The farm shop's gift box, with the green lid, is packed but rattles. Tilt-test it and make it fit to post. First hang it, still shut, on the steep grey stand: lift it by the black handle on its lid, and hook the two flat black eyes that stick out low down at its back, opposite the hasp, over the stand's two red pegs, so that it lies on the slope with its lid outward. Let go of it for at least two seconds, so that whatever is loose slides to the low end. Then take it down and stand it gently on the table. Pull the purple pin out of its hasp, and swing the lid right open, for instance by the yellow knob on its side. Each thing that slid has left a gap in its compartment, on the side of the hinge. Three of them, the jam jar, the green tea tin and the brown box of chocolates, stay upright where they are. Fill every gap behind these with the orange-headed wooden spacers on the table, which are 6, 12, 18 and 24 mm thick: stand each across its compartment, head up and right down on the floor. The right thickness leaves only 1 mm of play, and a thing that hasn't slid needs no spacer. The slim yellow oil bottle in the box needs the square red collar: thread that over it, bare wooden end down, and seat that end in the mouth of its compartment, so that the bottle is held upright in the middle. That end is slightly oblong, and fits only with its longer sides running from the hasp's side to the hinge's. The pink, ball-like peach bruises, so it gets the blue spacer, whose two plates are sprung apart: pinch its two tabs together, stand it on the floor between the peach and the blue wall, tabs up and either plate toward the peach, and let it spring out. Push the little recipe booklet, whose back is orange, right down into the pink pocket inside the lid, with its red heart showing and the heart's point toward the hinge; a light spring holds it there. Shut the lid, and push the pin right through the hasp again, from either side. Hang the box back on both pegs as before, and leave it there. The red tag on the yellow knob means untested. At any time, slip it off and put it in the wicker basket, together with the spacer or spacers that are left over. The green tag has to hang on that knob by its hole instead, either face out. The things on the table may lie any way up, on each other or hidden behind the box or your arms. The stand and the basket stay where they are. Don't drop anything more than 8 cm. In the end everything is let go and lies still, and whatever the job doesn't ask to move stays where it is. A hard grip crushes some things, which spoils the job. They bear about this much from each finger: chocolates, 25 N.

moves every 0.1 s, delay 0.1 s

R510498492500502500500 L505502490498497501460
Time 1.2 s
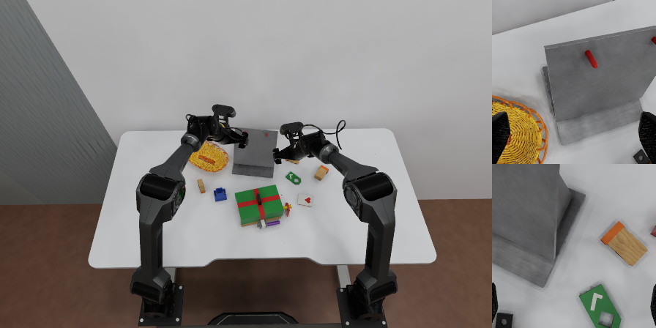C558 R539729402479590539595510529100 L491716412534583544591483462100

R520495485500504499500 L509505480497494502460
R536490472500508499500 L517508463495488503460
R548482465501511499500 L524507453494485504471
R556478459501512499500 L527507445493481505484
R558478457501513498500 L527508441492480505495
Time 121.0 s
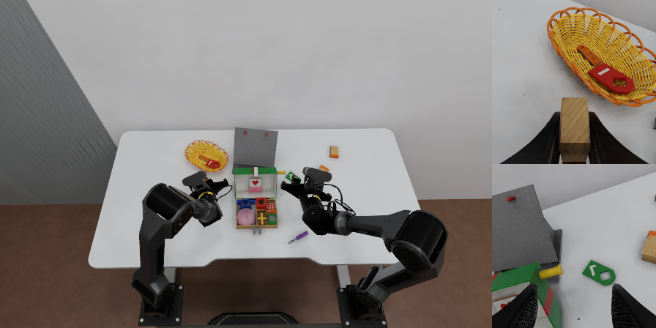C558 R545711368491554584593535488047 L463738382481553582590476537017

R445476481481485541500 L539458467502490443490
R436474480479482539500 L540457467503490442490
R434468476478479536500 L540456467503491442490
R437463472477478536500 L539454468504491443490
R447469473474480530500 L537455470504492445490
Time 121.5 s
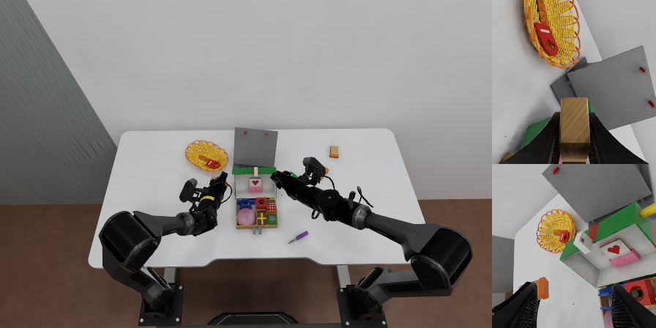C558 R523701361445555563562577487047 L480719370512551585537418544017

R455477476472479525500 L534457471504492447490
R468490482472482518500 L527461477504492455490
R477500485474485513500 L522465480504493462490
R485502489479489509500 L515473486504494472490
R489503492484491506500 L508479490503495479490
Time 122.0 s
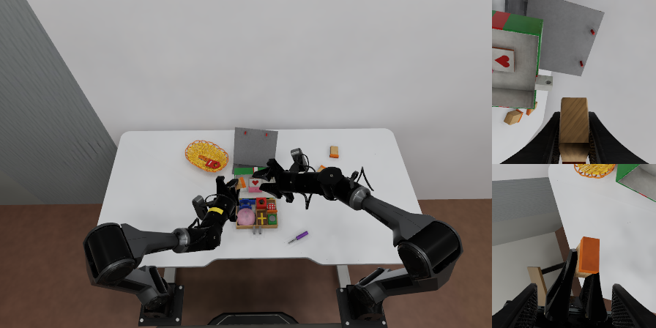C558 R509693355419550530541586469047 L494704360532532589474412541017

R493502494490494503500 L502487495502496488490
R496502496495496502500 L499493497501497494490
R497501497497497501500 L497496499
R497501498498498501500 L497497499
R497501498498498501500 L498497500
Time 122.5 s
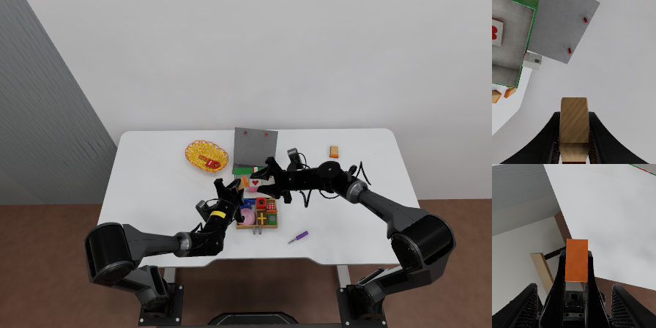C558 R507693354416550522540584463047 L496701358533527591460417539018

R497502497498498501500 L498497500
R498501498 L498497500
L498498500
hold
hold
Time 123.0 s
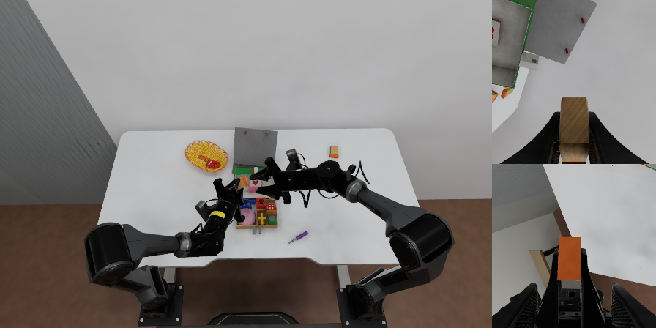C558 R507694353415550519540583462047 L496700358532526591459417537018

hold
hold
hold
R498499503500499500500
R497498505499499499500
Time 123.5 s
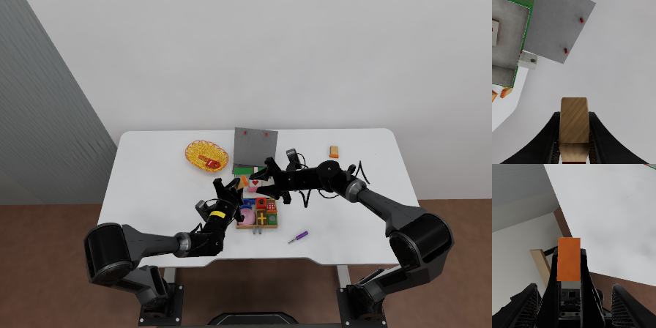C558 R506693353415549519540584463047 L496700358532525591459417537018

R493500505
R491504502
R492505500500499499500
R492506500
R492505501
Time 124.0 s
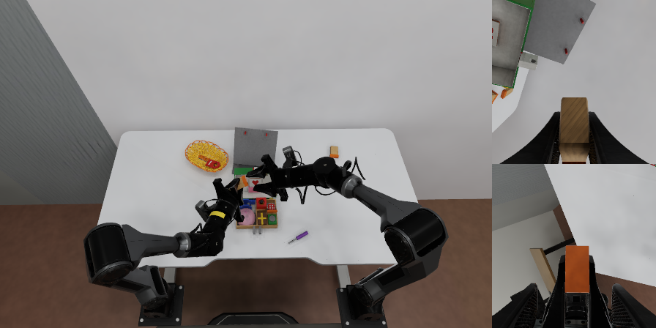C558 R504694355415550518541583462047 L496700358532525591459417537018

R491504502
R492503502
R493503502
R493504502
R495502502
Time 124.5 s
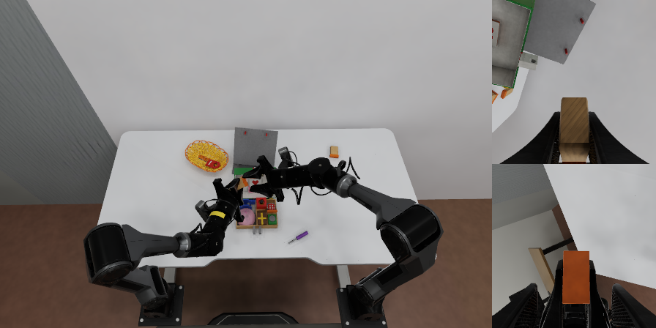C558 R501695355415550517541583462047 L496700358532525591460416537018

R496501501
R498500501
hold
hold
hold
hold
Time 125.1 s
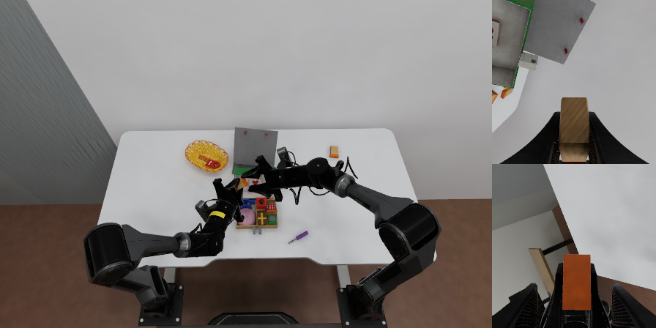C558 R501696356415550518541583462047 L496700358532525591460416537018

hold
R500500500500500500462
R500500500500500500462
R500500500500500500476
R500500500500500500491
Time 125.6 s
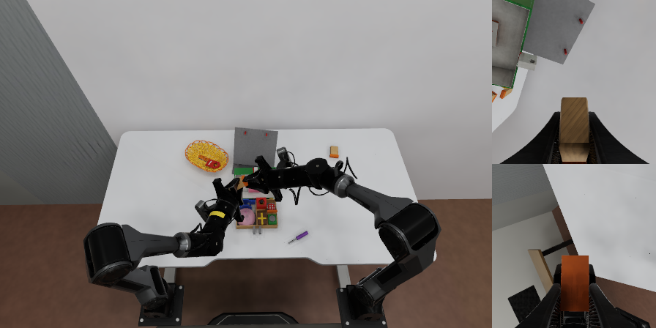C558 R500696356415550518541583463018 L496700358531525592459416537018

R500500500500500500492
R500500500500500500492
hold
hold
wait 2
L501501499500501501514
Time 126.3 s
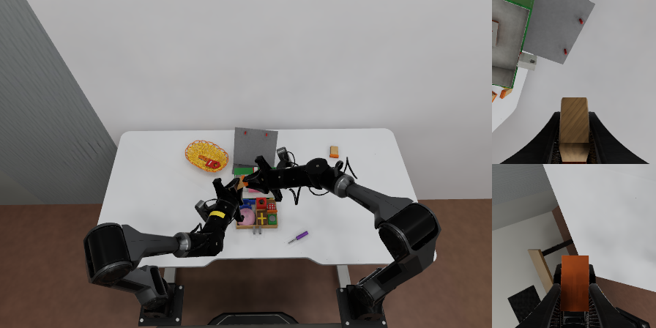C558 R500696356415550518541583463017 L496700358531525592459416537018

L501501499500501501512
L501501499500501500508
hold
hold
hold
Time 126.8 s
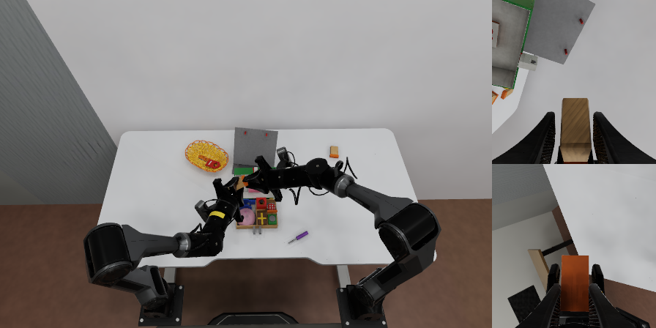C558 R500696356415550518541583463017 L496700358532525591460416537028

hold
hold
L496498491
L492496481500500501500
L491494478
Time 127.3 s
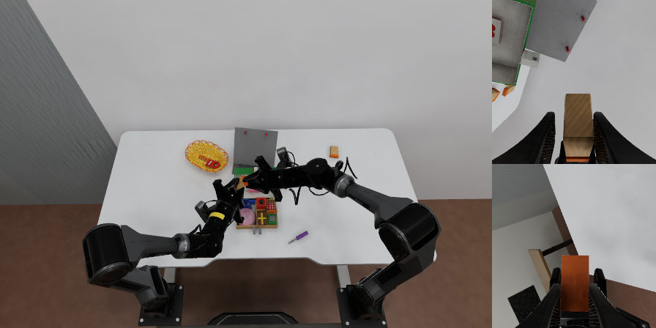C558 R500696356415550518541583463018 L496700356534525591460416538028

L489494481
R505505502506493498490 L491496490501497501500
R510511504513486495490 L493497496
R517520505524473490490 L495498500
R523527506532464487490 L496498501
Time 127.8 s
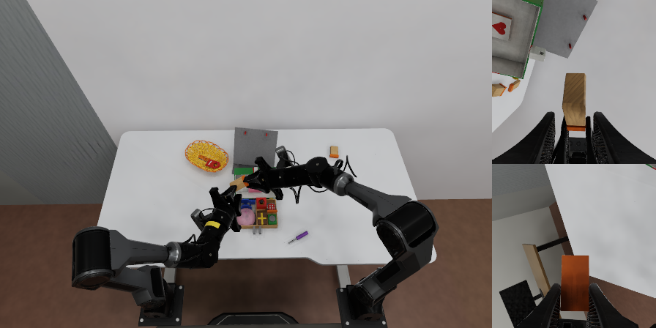C558 R501698357415551515546585473018 L494698350533526591461416538028

R526532505537457484490 L496498501
R528534504539455483490 L496498501
R529534504539454484490 L497499501
R530535505539454484490 L498499501
R530535506539454483490
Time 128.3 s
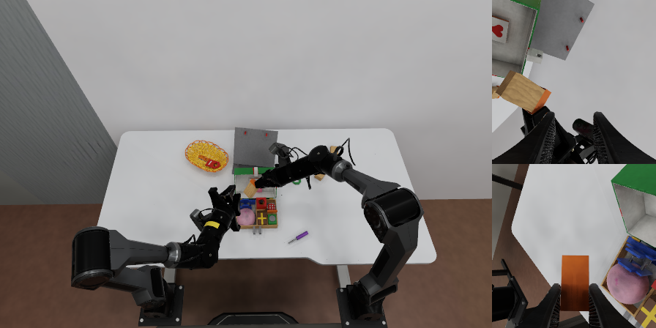C558 R511711360424565498557568546018 L493698350532525591460416537028

R530534507539455483490
R529532507537457483490
R529531509536459484490
R525527510532465487490
R522525509527470488490
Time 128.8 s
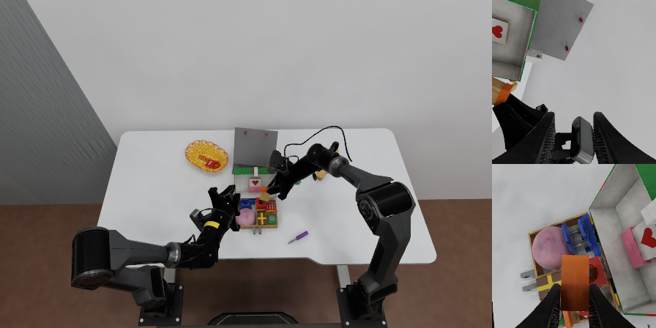C558 R521723363442581494520520596018 L493698350532525591460416537028

R516524504517481492490
R512524501509489495490
R508517499503495497490
R505510498501498498490
R504505498
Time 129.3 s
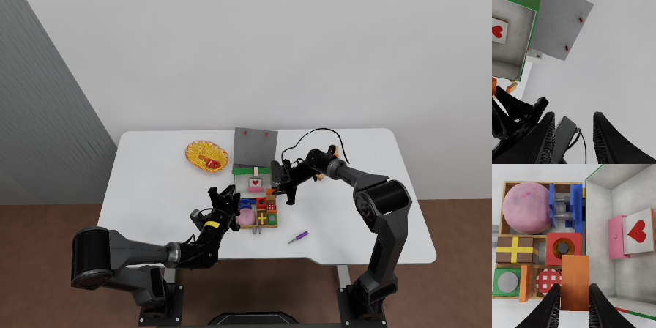C558 R525730365449586500498499600018 L493698350532525591460416537028

R504504497
R504503497
R503503497
R503502498
R503501499
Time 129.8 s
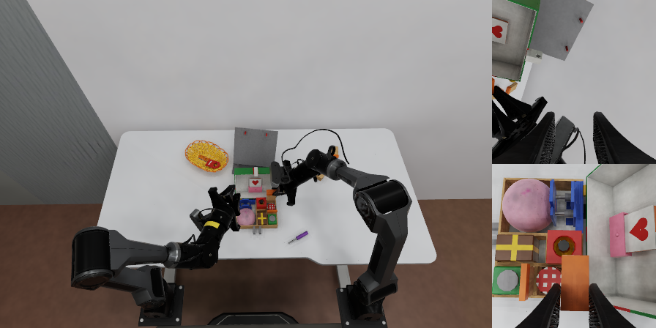C558 R525731365450587500498499600018 L493698350532525591460416537028

R502501500
hold
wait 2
R501502500500500502490
R501504501500500504490
R501508501500500503490
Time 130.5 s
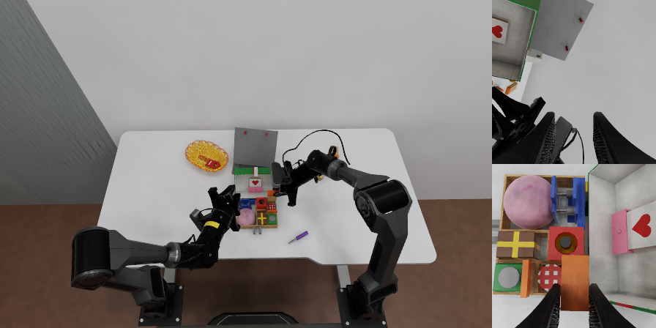C558 R526732365449586499497499600018 L493698350532525591460416537028

R500510501
R499511500
R499511500
R499510499
R499510499
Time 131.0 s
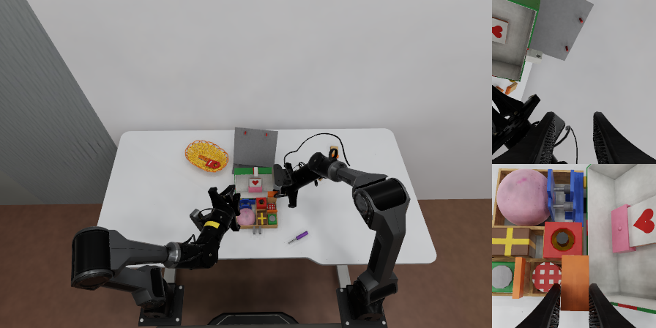C558 R526735365448585500497498600018 L493698350532525591460416537028

R499507500
R499504500
R499503500
R499504500
R499504500
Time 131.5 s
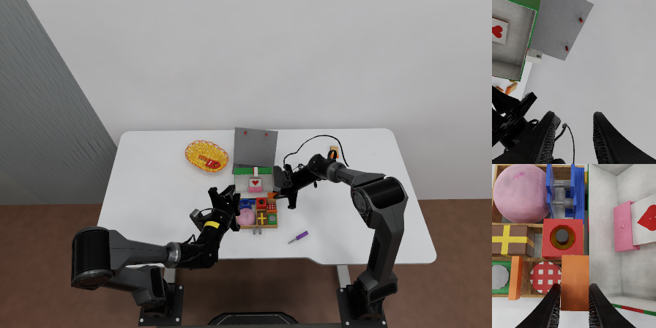C558 R526737365448585500497498600018 L493698350532525591460416537028

R499503499
R499502499
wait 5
R499500497
R497499495499499500490
R498499496
R499499497
R499499497
R499499497
R499499497
R499499497
R499499497
R499500497
R499500497
R499500497
R499500498
R500500498
hold
hold
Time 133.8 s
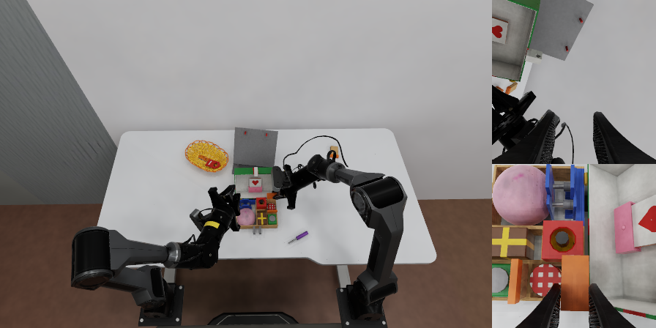C558 R526738365447585500498499600018 L493698350532525591460416537028

hold
R500498502
R500498502
R500499502
R499500503501501500490
R499499503
R500500503
R500500503
R500500503
R500500503
R500500503
R500500503
R500500503
R500500502
R500500502
R500500502
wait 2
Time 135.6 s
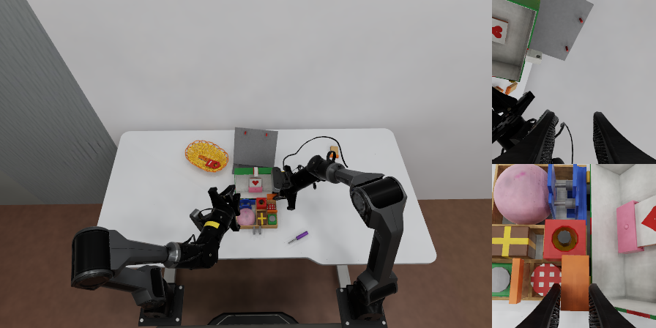C558 R526738364448585500498499600018 L493698350532525591460416537028

hold
R500506501
R500513500
R500517500
R500519499
R500514498
R500508499
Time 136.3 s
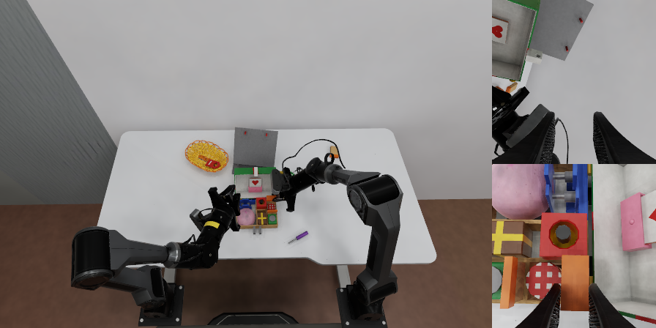C558 R526743365448585500498499600018 L493698350532525591460416537028

R500504499
R500503499
R500502499
R500502499
R501502499
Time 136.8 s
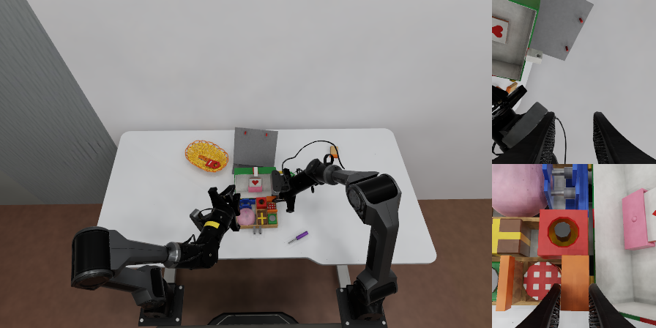C558 R526744365448585500498499600018 L493698350532525591460416537028

R501502499
hold
hold
R501501499499500500514
R501501499499500500510
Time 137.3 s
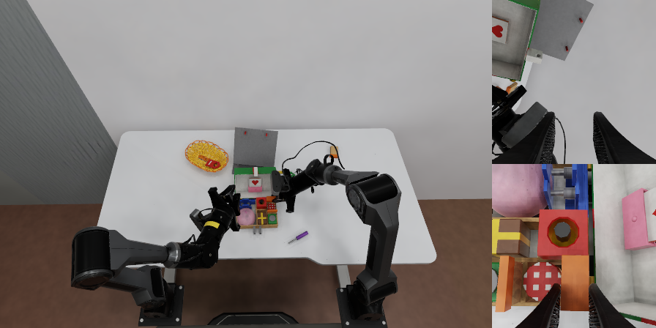C558 R526744365448585500498499600019 L493698350532525591460416537028

R500501499499500500506
hold
hold
hold
L505501499502504507520
L510503498505508515520
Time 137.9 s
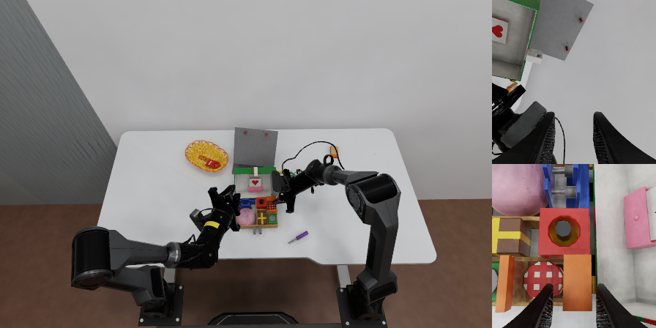C558 R526744365448585500498499600027 L493698350532525591460416537028

R508490499 L520506497510516529510
R516480499500501500500 L528510496513521539500
R530468496504506499500 L538515497516525546500
R542461493508511498500 L543518499518526548500
R554456489512517498500 L552524505519527549500
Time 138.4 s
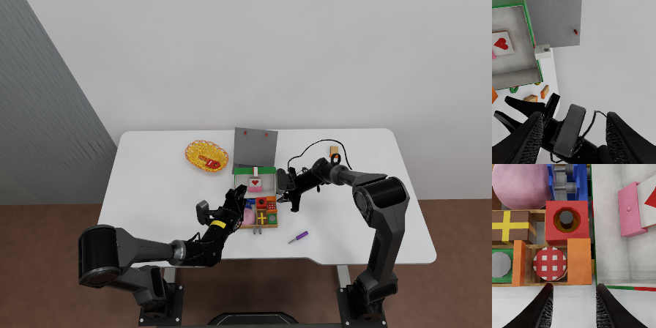C558 R531738363448585503502498600027 L501701349541528587510404527048

R562454489515521497500 L557528509520527549500
R566452489518524497500 L562533514519525545500
R568452489518525496500 L564536518518524541500
R565454488517523496500 L564537523516521535500
R562456488516522496500 L563537525516519531500
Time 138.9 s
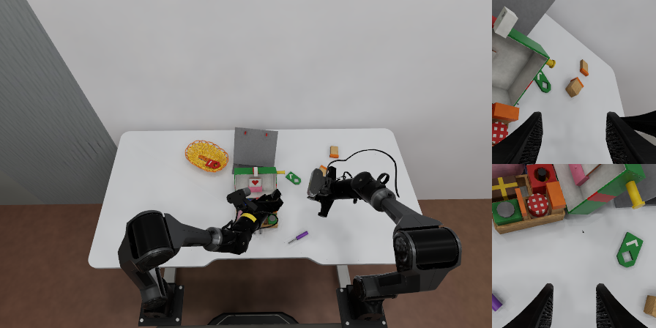C558 R556719358456583535531477592027 L525714355549536579569428490048

R552463488513518497500 L561537527515517526500
R543468488511515498500 L559538529515516523500
R531477490508511498500 L557538531515514520500
R522483492506507498500 L557537533515514518500
R511490496504503499500 L555537536516513516500
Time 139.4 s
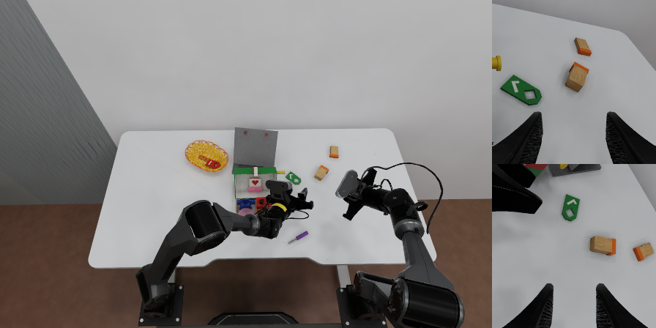C558 R576705354470576558551462577027 L549730368553538576583460461048

R505494498 L553536538517512515500
R501496499 L545534539518510513500
R500497499 L539531539518509512500
R500497499 L527525536516507510500
R500497499 L519520533514506509500
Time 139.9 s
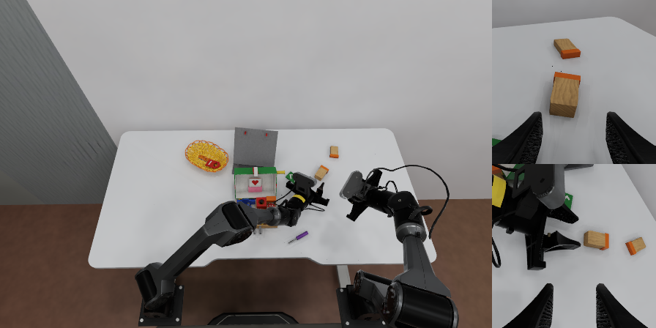C558 R578704353472575559552460575027 L568745385558531576581488443048

R500497500 L511513526511503506500
L507508520508502504500
L505503511504501502500
L504501504
L503499501
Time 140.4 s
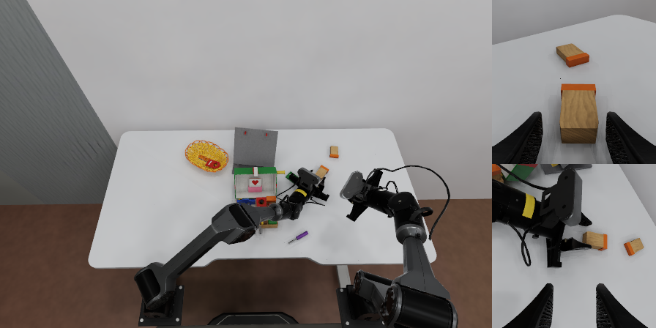C558 R578703353472575560552459575027 L572750394558526577580501440048

L502499500
L502500499
L502500500
L502500499
hold
hold
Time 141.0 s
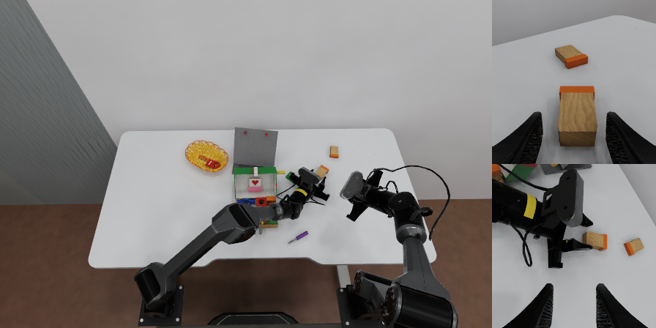C558 R578703353472575560552459575027 L572750395559526577579501439048

hold
L506502505
L510505510
L510505512
L507506513
L504505511
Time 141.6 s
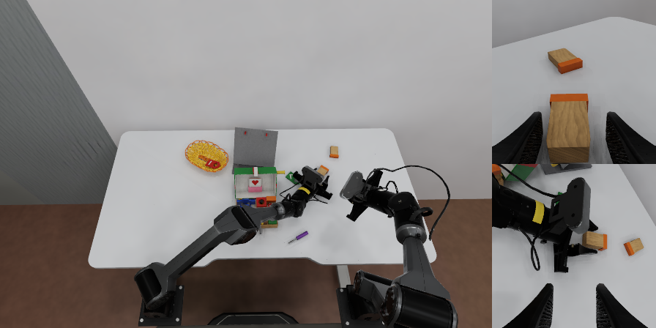C558 R578703353472575560552459575027 L576751397560525576578502438048

L503504510
L501503506
L499502504
L498501502
L498500502
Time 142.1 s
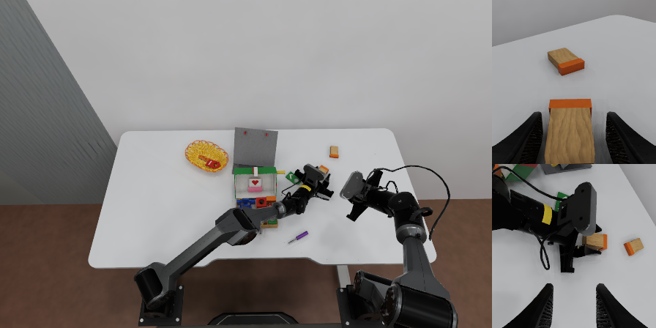C558 R578703353472575560552459575027 L577752399560525576578502438048

L498500502
L498500502
L498500501499499500469
L499500501499499500469
L499500500500500500483
L500499500500500500488
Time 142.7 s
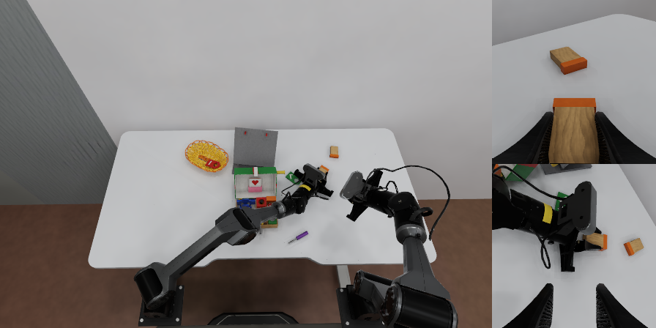C558 R578703353472575560552459575027 L577752400559526577579501439030

L500500500500500500488
L500500500500500500488
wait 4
L499489500
L497478500499500501490
L488459501498501504490
L480443504498502506490
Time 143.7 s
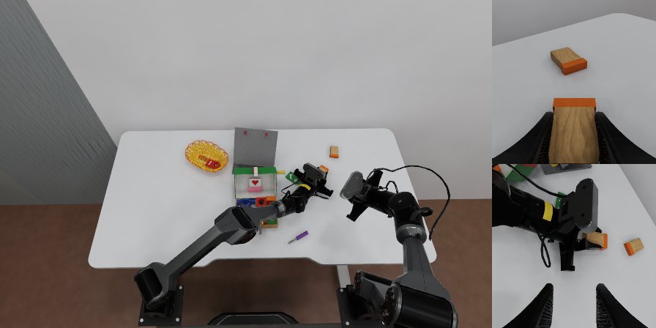C558 R578703353472575560552459575027 L576750399559528576579502438030

L467434507497502508490
L456434509497501508490
L444443511496500508490
L437452511496499508490
L432463511496498508490
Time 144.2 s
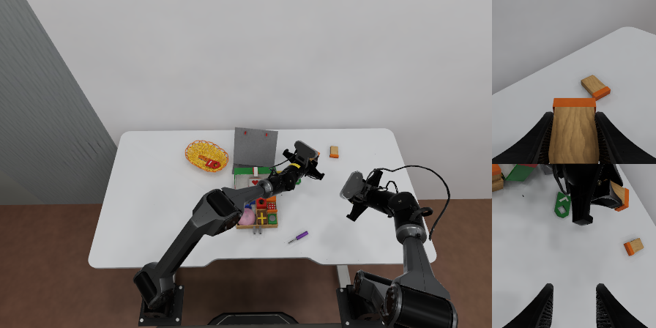C558 R578703353472575560552459575027 L560724402557538573577507437030

L429470510496497507490
L426477511496495506490
L425482511496494505490
L423490514495494505490
L422498518495493505490
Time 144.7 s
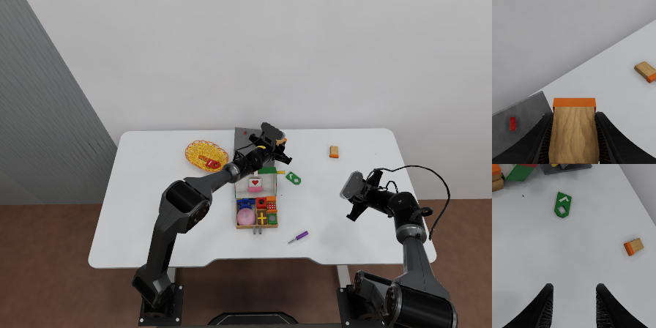C558 R578703353472575560552459575027 L529712408548547574581510442030

L422502516495492504490
L422504514495492504490
L423503509495493504490
L425502505495494503490
L427511505494494503490
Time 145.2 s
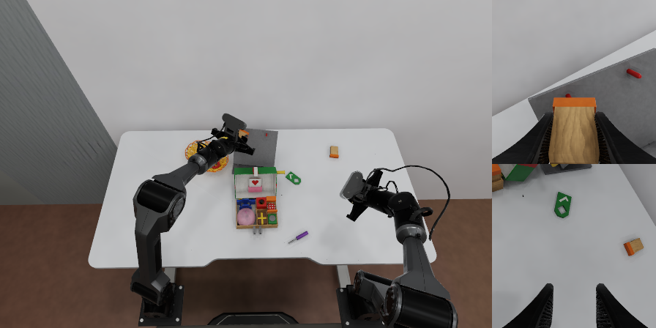C558 R578703353472575560552459575027 L495712414535555576587511452030

L428520507493494502490
L434535508491495501490
L440545508489497499490
L452558506488500498490
L463563505487503497490
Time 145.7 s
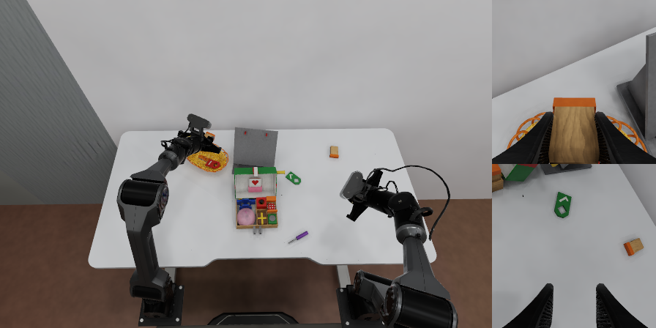C558 R578703353472575560552459575027 L464723418527564572591509459030

L479555504492504497490
L491546503495503497490
L501532502499503498490
L504522502
L505511502
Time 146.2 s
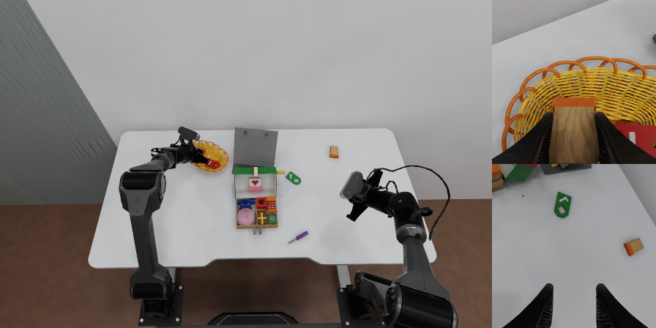C558 R578703353472575560552459575027 L455744419529570565590502457030

L505505500
L505503499
L505503499
L505503499
L504503498
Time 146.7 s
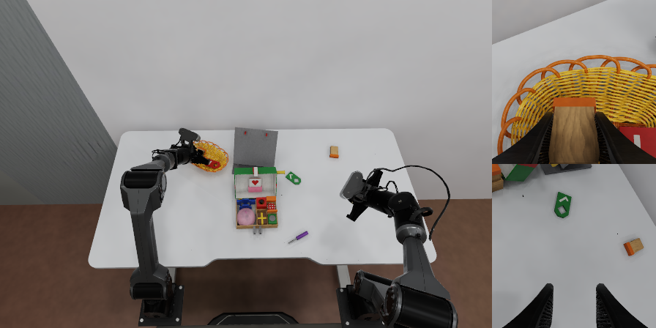C558 R578703353472575560552459575027 L455745419530570565590503457030

L503502499
L502501499
L502501499
hold
hold
